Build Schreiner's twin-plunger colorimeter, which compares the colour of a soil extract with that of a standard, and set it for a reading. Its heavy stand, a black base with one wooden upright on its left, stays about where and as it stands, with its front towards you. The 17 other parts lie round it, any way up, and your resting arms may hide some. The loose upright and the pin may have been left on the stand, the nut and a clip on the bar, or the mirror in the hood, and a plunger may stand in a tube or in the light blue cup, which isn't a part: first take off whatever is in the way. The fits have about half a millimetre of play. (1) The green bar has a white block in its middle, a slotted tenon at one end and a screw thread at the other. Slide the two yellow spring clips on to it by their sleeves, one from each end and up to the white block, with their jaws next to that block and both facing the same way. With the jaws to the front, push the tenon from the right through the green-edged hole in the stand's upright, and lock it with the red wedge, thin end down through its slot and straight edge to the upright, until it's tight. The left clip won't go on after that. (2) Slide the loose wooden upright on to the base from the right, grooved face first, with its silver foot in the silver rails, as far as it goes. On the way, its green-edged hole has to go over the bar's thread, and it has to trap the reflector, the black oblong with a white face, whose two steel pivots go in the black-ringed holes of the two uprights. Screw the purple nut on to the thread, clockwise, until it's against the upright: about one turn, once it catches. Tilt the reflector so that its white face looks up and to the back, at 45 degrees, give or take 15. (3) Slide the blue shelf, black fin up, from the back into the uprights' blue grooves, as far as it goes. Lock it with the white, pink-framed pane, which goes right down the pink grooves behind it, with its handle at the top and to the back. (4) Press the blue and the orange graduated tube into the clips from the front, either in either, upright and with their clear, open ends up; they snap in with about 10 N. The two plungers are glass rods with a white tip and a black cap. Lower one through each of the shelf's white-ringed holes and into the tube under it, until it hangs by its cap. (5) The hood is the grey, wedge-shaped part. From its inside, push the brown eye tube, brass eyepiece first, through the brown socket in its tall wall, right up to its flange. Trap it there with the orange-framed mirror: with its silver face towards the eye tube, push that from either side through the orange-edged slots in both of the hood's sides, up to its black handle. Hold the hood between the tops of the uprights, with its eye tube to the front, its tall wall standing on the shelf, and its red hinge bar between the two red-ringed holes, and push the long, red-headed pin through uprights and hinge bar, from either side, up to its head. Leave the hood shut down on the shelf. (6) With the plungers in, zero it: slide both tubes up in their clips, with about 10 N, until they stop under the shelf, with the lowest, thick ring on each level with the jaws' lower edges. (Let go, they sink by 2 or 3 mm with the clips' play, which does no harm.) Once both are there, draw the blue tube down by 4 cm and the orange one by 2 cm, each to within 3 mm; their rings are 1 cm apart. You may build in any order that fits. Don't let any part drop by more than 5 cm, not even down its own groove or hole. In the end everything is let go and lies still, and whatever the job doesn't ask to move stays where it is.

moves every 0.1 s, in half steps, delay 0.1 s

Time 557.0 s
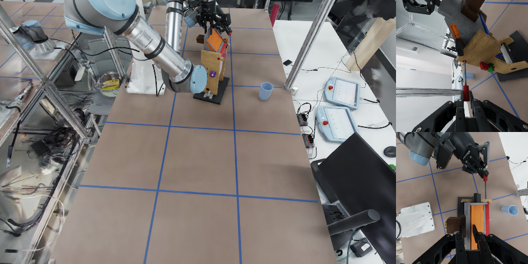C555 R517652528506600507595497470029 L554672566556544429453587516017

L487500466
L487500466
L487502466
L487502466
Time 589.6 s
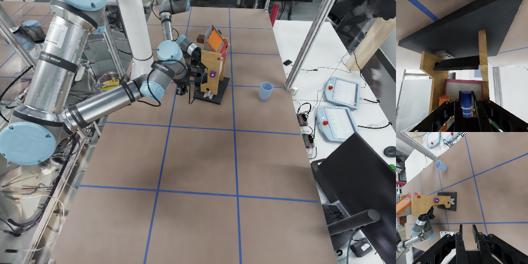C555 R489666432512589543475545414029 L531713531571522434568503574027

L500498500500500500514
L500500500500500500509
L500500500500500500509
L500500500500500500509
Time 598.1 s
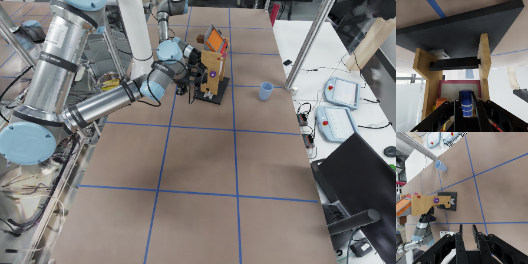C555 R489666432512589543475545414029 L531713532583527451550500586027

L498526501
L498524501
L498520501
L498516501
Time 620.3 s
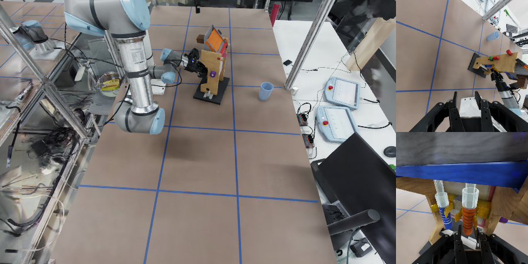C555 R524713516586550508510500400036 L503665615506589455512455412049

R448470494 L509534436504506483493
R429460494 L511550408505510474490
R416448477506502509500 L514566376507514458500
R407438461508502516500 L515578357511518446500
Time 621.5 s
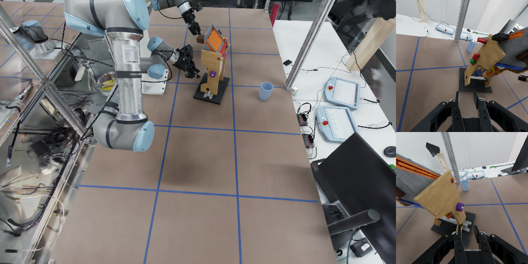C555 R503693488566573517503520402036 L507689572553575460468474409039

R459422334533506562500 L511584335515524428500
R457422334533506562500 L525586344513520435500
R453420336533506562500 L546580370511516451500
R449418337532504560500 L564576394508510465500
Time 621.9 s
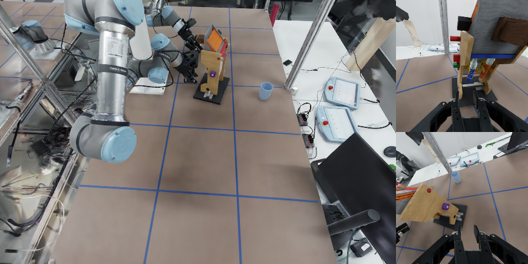C555 R499684467546585526493533406036 L509699552569558457453492412039

R447418342531504557500 L564562421504506477500
R447418347529504551500 L562550444501504487500
R452428360524504544500 L544532465502502493500
R456436376520504535500 L528520478
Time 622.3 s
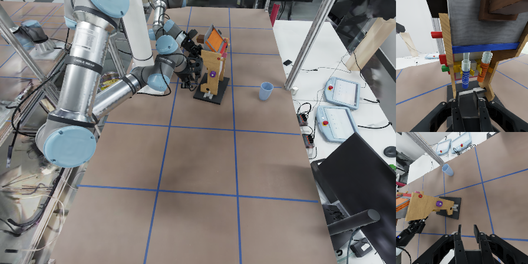C555 R494674448525590537483541411036 L516707541574551456449500414039

R463448401515502526500 L517510489
R472460423512502519500 L509504494
R480474448507502512500 L505502496
R488486468505502507500
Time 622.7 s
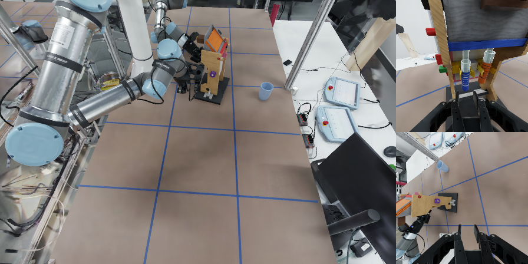C555 R490667436515589543477545414036 L518709540574550456449501414039

R493494481
R496498491
R498500494
R499502496
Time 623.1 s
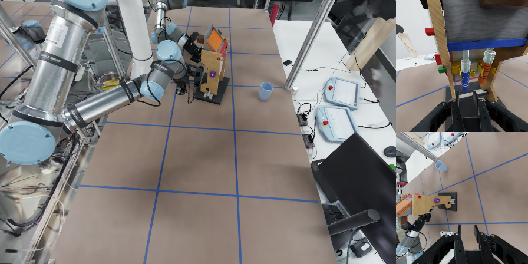C555 R489666433513589544475546415036 L519709539574550456449501414039

hold
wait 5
L509508494
L519516488
L538530477
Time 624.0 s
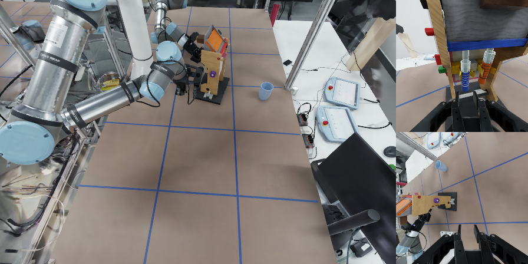C555 R488666432513589544475546415036 L519709539574550456449501414039

L556540467
L561542463
L563542463
L554536468
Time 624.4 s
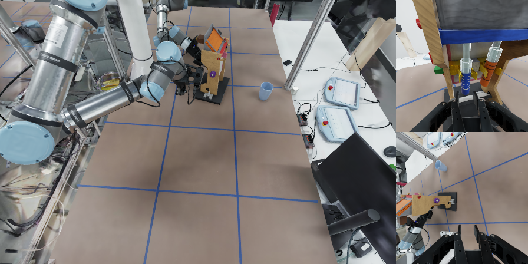C555 R488666432513589544475546415036 L524713536574550456449501414039

L547530473
L533520481
L521512488
L512508493
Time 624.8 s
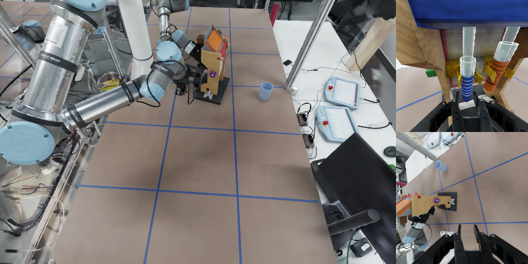C555 R488666432513589544475546415036 L530717533574550456449501414039

L507504495
L504502499
hold
hold
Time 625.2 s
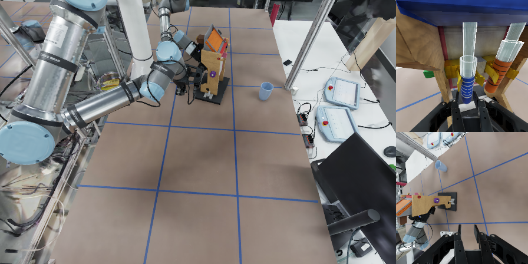C555 R488666432513589544475546415036 L531718532574550456449501414039

hold
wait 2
L500500500498500501461
L500500500498500501461
L500500500498500501461
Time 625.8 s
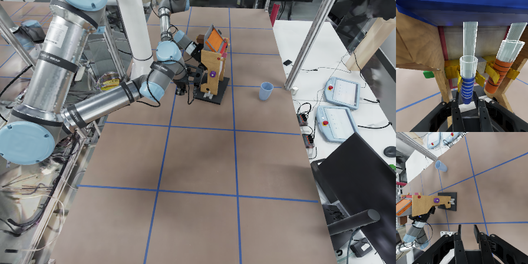C555 R488666432513589544475546415036 L531718532574550456449501414039

hold
L500500500500500500473
L500500500500500500473
L500500500500500500473
L500500500
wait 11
L500498500
L500494500
L500492500
L500488500
L500486500
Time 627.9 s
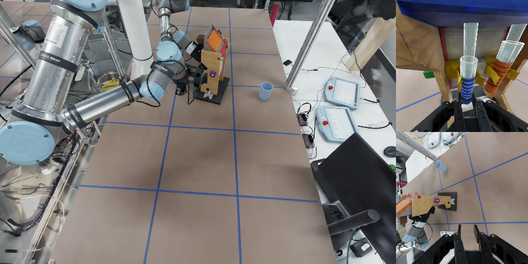C555 R488666432513589544475546415036 L531717532574550456449500414027

L500484500
L500486500
L500490500
L500494500
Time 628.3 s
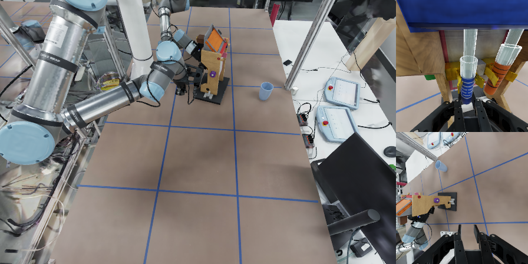C555 R488666432513589544475546415036 L531716532574550456449500414027

L500496500
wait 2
L500500500
L500504500
L500506500
L500510500
L500510500
L500508500
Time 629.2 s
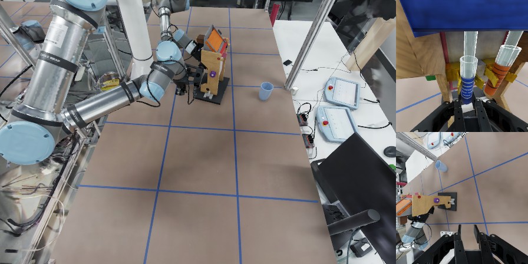C555 R488666432513589544475546415036 L531716532574550456449500414027

L500506500
L500506500
L500504500
L498504501
L498504501
L498504501
L498508501
L500510500
L500510500
L500508500
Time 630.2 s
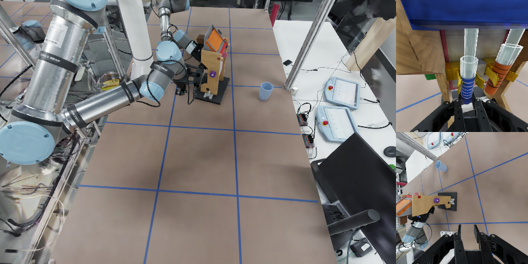C555 R488666432513589544475546415036 L531716532574550455449500414027

L497506499
L497504499
hold
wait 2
L497502499500500500515
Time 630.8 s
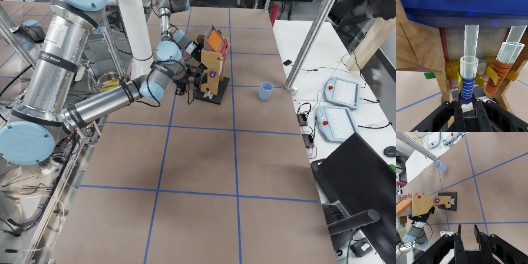C555 R488666432513589544475546415036 L531717532574550456449500414027

L497502499500500500515
L497502499500500500515
L497502499500500500515
L497502499500500500511
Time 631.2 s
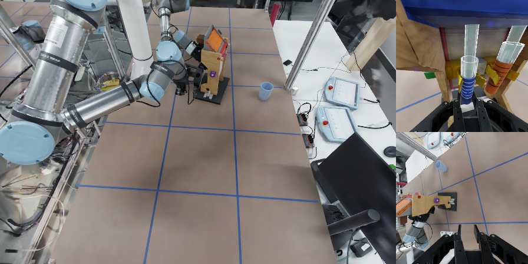C555 R488666432513589544475546415036 L531717532575550456449500414036

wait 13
L490490508
L478482515
L456466530
L437456542501500502500
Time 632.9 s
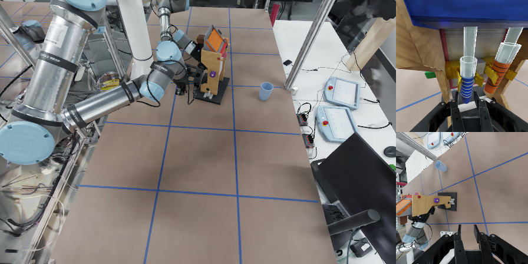C555 R488666432513589544475546415036 L530716533575550456449500414042

L424438568497496514500
L416422593495492526500
L423412622493486542500
L432404645491482553500
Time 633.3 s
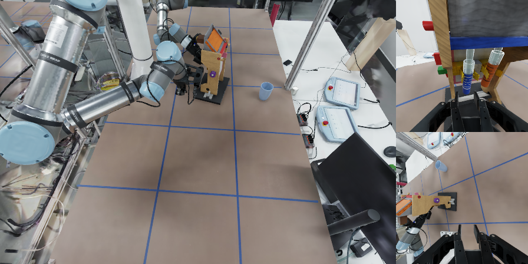C555 R488666432513589544475546415036 L522709540573553456450497413042

L447402660488480563500
L457402671488476567500
L465402675485476572500
L468404676486474574500
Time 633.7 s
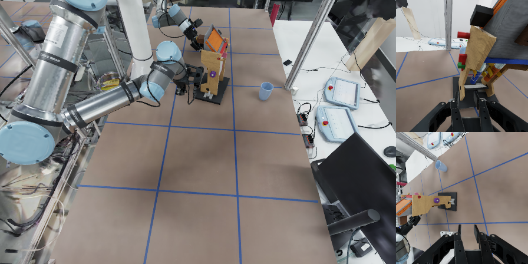C555 R488666432513589544475546415036 L515698558561567458460481410042

L467404674485474577500
L466404672486474579500
L464404671485474577500
L461402670487474576500
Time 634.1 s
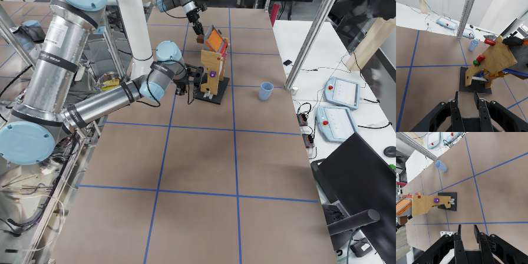C555 R488666432513589544475546415036 L512687578542581459477466409042

L458402667486476570500
L456402663487478565500
L459410647490480556500
L461416631490484547500
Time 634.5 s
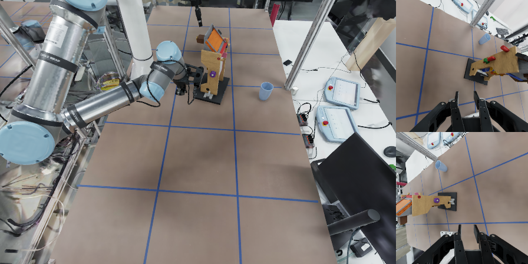C555 R488666432513589544475546415036 L507676599520588458498457410042

L468432605493488533500
L474446583496492523500
L483464554497496514500
L490478534498498507500
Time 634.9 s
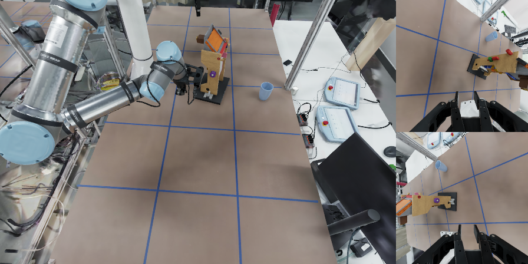C555 R488666432513589544475546415036 L503667612509589456510455411042

L495488519
L497494510
L498496505
hold
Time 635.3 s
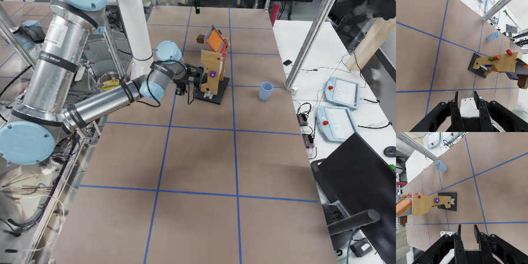C555 R488666432513589544475546415036 L502665615507589455512455412042

hold
hold
hold
hold
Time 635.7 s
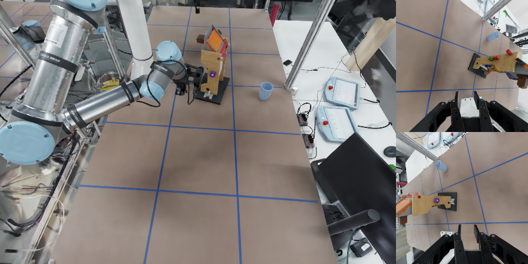C555 R488666432513589544475546415036 L502665615507589455512455412042

hold
hold
hold
hold
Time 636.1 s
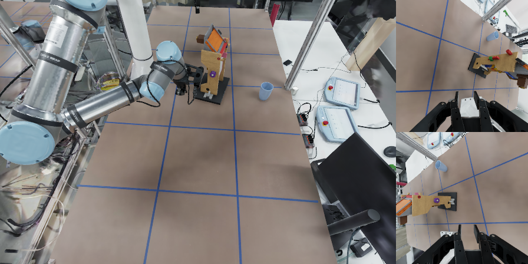C555 R488666432513589544475546415036 L502665615507589455512455412042

hold
hold
hold
hold
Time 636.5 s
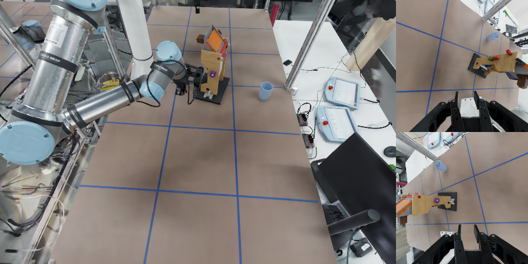C555 R488666432513589544475546415036 L502665615507589455512455412042

done
